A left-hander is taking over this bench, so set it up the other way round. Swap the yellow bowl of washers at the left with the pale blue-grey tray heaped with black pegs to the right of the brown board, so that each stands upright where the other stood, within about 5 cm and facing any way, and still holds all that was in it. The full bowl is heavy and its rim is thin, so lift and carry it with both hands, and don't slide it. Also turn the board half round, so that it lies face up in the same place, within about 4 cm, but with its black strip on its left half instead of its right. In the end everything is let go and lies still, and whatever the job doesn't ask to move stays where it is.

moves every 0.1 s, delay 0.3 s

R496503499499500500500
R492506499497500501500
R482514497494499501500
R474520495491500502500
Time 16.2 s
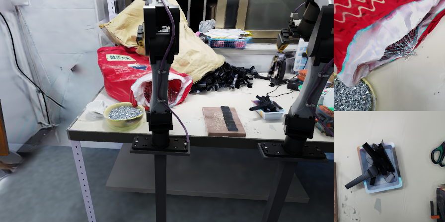C528 R628560481501590543600502492093 L492555490503589546600501492093

R464530491487500503500
R459535489484502503500
R451542486481503503500
R447546486478504503500
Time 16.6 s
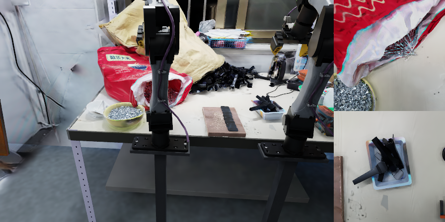C528 R619565481497593537600505497093 L492555490503589546600501492093

R445549485476504503500
R445549485476505502500
R447545485478505502500
R449541487480505503500
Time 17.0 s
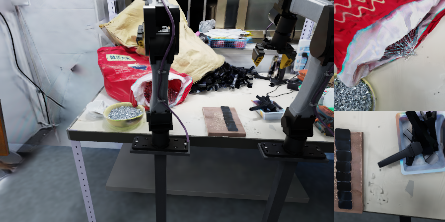C528 R599578477491598517600509501093 L492555490503589546600501492093

R457534490483506503500
R462529490485505504500
R471521490488504503500
R479515490490504503500
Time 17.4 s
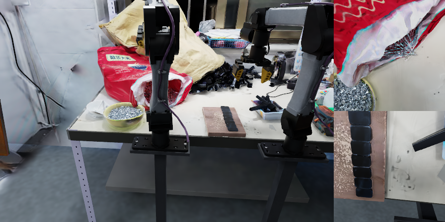C528 R583592474492600497600508500093 L492555490503589546600501492093

R487509491493503502500
R493506492494503501500
R496504492495502501500
R498504491494501500500
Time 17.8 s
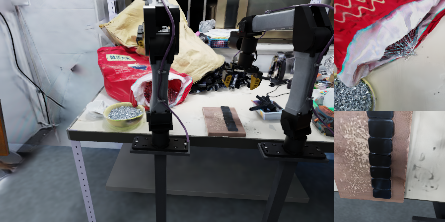C528 R576597474489599490599511497093 L492555490503589546600501492093

R498504491495501500500
R498504491495501500500
R499503491495501500500
R500503493496500500500
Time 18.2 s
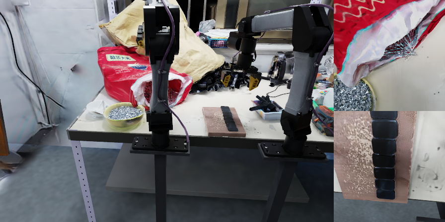C528 R575597474488599490599511496093 L492555490503589546600501492093

R501502494497500499500
R502501495
R502500496
R502499496
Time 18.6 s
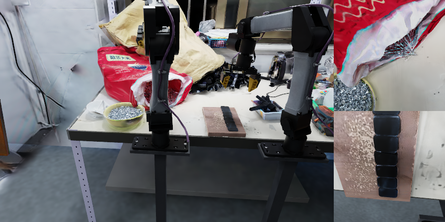C528 R575598473488598488599512495093 L492555490503589546600501492093

R502499497
R501499498
hold
hold
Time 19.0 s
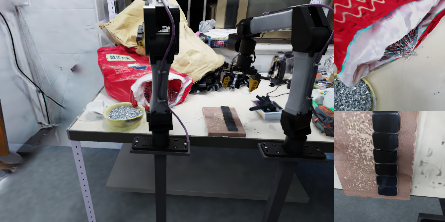C528 R575598472488598486599511495093 L492555490503589546600501492093

hold
hold
hold
R500505501499500500500
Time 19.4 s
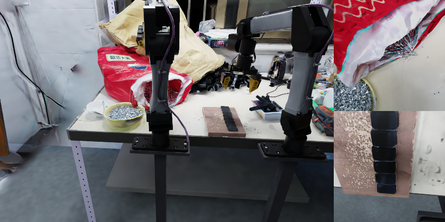C528 R575598471489598485599511495093 L492555490503589546600501492093

R500511500498500501500
R498525499496499501500
R497537498494498502500
R495530503497499503500
R493532506498498504500
R492534507499497505500
R493535506499497505500
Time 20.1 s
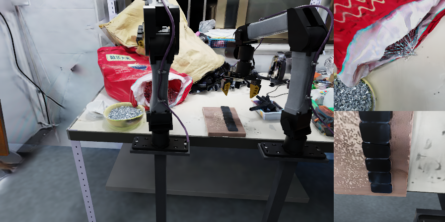C528 R576607467492596475600507494093 L492555490503589546600501492093

R493537505498497505500
R492533507500497506500
R492530507501497506500
R493524507501498505500
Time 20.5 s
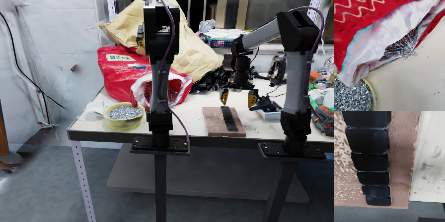C528 R575617466492595469600507494093 L492555490503589546600501492093

R494520506502498505500
R494517506502498505500
R495516504502498504500
R495515504502498504500
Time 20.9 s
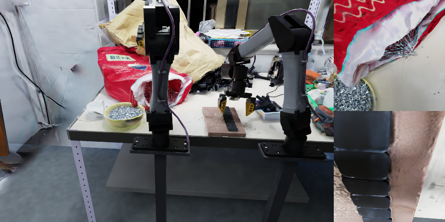C528 R574625466490594466600508494093 L492555490503589546600501492093

R495514503502498504500
R495512503502498504500
R495512502502498503500
R495511502502498503500
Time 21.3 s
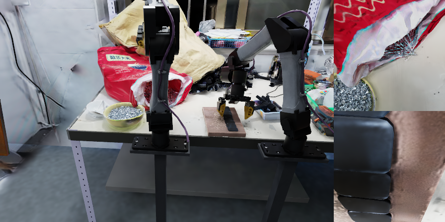C528 R574629466490593466599509494093 L492555490503589546600501492093

R496509502502498503500
R496508502502498503500
R497508502502498502500
R498508502502498502500
